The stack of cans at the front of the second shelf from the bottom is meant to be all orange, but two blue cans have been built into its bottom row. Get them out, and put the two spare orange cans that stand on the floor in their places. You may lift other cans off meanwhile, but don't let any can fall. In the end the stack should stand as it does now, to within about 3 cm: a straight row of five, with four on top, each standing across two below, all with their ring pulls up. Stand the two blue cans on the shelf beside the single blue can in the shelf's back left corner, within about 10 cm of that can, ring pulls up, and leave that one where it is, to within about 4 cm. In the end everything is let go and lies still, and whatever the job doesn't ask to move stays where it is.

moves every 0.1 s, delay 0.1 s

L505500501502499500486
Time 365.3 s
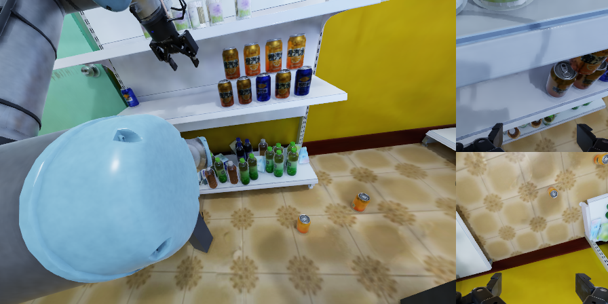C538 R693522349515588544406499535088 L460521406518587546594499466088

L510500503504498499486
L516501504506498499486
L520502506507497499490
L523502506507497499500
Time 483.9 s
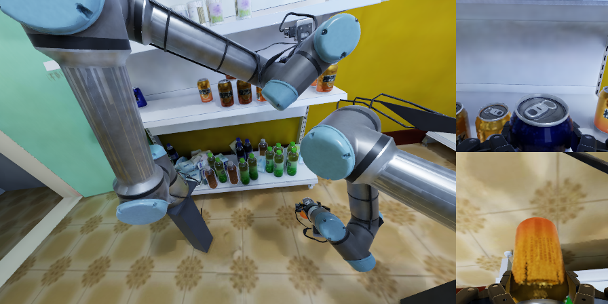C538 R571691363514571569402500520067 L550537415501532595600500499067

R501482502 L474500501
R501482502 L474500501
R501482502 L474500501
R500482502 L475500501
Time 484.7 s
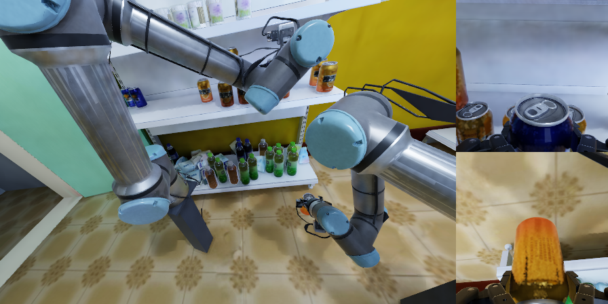C538 R571682364513571569402500519067 L538537415500532595600500500067

R501482503 L474500500
R501482503 L474500500
R501482503 L474500500499499500490
R501482503 L474501501
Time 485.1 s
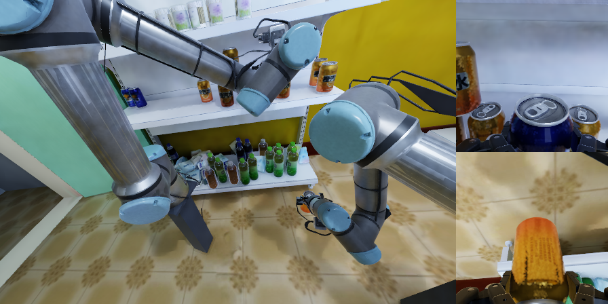C538 R571678364513571569402500519067 L532537415500532595600500500067

R500482503 L474501501
R500483503500499500490 L474501501
R500483504 L474501501
R501483504 L475501500
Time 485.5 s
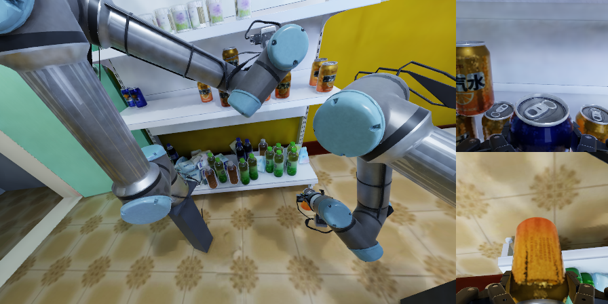C538 R571674365513571569402500519067 L526537415499533594600500501067

R501482504 L475501500500499500490
R501482504 L474501500
R501482504 L474500501
R500482504 L474500501
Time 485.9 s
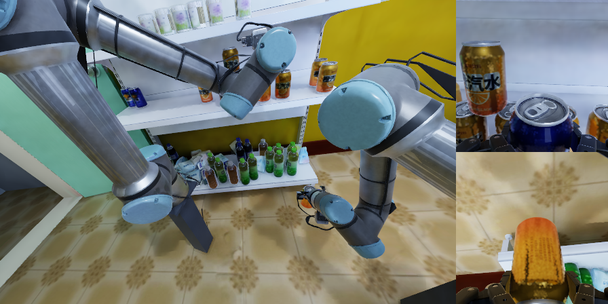C538 R571670366513571569402500518067 L520537415498533594600500502067

R500483504 L475500501
R500483504 L475501501
R501483504500499499490 L475501500500499500490
R501482504 L474501500
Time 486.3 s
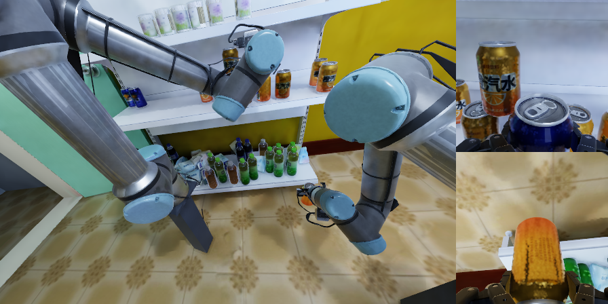C538 R571666367513571569402500518067 L514537416498533594600500502067

R501482504 L474501500
R501482504 L474501500
R501482504 L474501501
R501483504 L475501501
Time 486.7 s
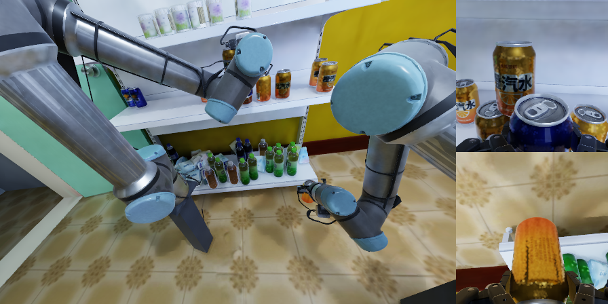C538 R572662368513571570402500517067 L508537416497533594600500503067

R501483505 L475501501500499500490
R501483505 L475501501
R501483505 L474501500
R501483505500499500490 L474501500
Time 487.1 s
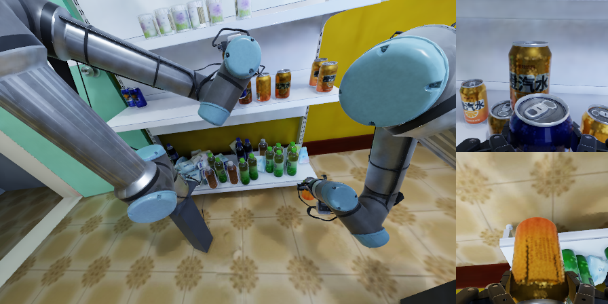C538 R572658369513571570402500517067 L502537416497533594600500503067

R500483505 L474501500
R500483505 L474501500
R500483505 L474501501500499500490
R501483505 L475501501
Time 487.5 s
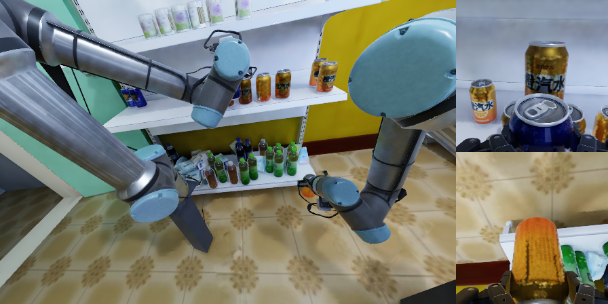C538 R572654370512571570401500517067 L496537416496533594600500504067

R501483505 L475501501
R501483505 L475501502500498500490
R501483505500499500490 L475501502
R501482505 L475501502500498500490
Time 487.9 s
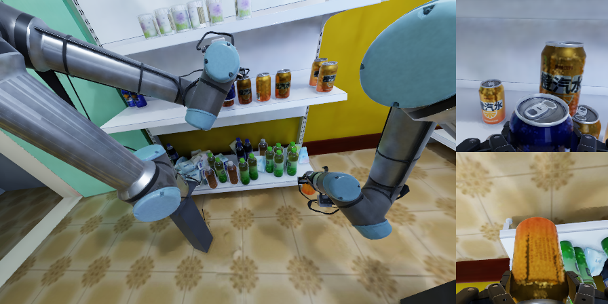C538 R572650371512571570401500516067 L490537417495533594600500505067

R501482505 L474501503500498500490
R501483505 L475501503500498501490
R501483505 L475501504500497501490
R501483505 L475502505500496500490
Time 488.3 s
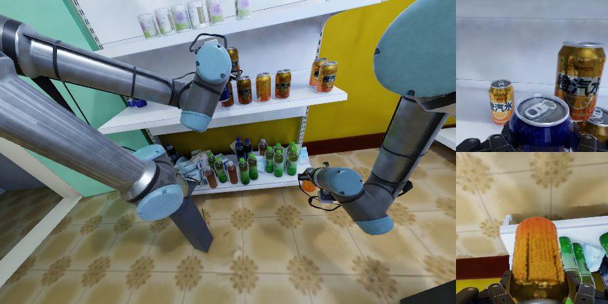C538 R572646373511571570401500516067 L484538417494533594600500507067

R501483505 L475502505500496500490
R501483505500499500490 L475502506500495500490
R500483506 L475502506500495500490
R500483505 L476502506500495500490
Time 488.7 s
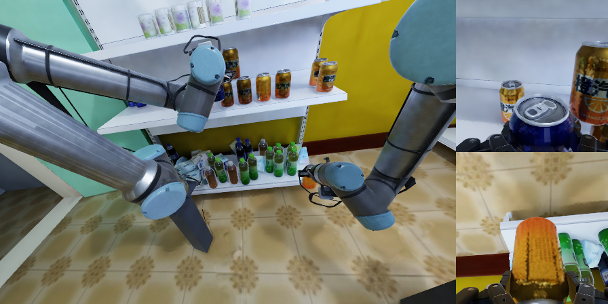C538 R572642374511571570401500515067 L478538419490533594599500510067

R500483505 L476502507500495500490
R501483505 L476502508500495500490
R501483505 L476502509500495500490
R501483505 L476502509500494500490
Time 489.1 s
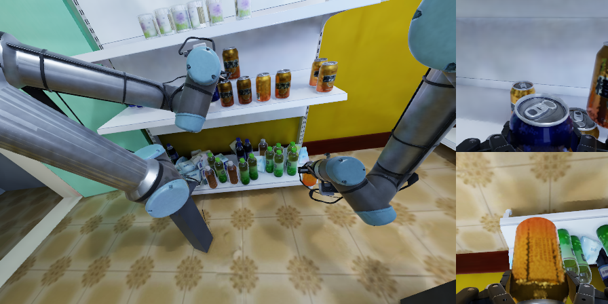C538 R572638375511571570401500515067 L473538420486533594599500514067

R501483505500499500490 L476503509500494500490
R501483505 L476503509500494500490
R501482505 L476503509500494500490
R501483505 L476502509500494500490
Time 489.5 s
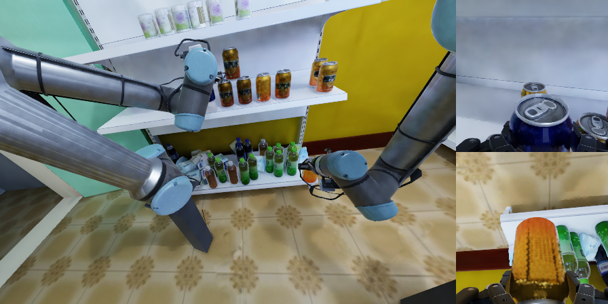C538 R572634376510570570401500514067 L467538423482533593598500519067

R501483505 L476502509500495500490
R501483505 L477502509500495500490
R501483505 L477502510500495500490
R501483505500499500490 L477502510500495500490
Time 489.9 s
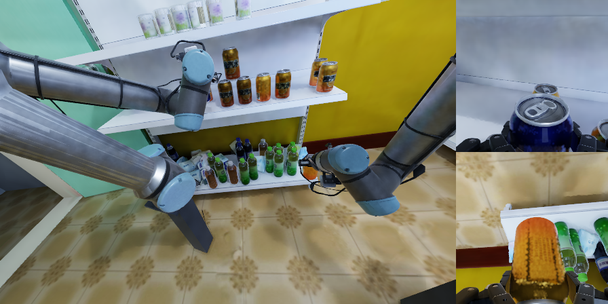C538 R573630378510570570401500514067 L462539425478533592597500524067

R501483505 L477503510500495500490
R501483505 L476503510500495500490
R501483505 L476503510500495500490
R501483505 L477502510500495500490
